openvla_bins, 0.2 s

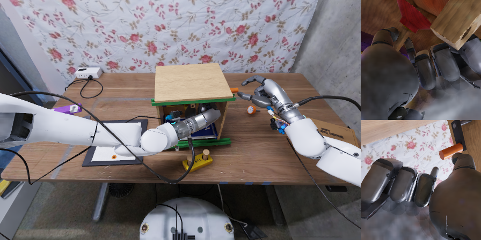R 234 -116 634, -66 -6 75, -46 82 -34, 35, tips -60 -142 229, -58 -185 231, -20 -142 134, -1 -145 130, 17 -145 120. L 87 -96 640, 5 -96 29, 100 4 -5, 14, tips -72 155 213, -73 180 215, -35 150 115, -16 152 116, 7 157 113. Camera 609, -1 -68 -74

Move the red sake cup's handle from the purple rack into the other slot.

128 128 128 128 128 128 100 128 128 128 128 128 128 128 128 128 128 128 128 128 128 128 128 125 132 128 128 128 0 128 128 128 128 128 128 128 128 128 128 128 128 128 128 128
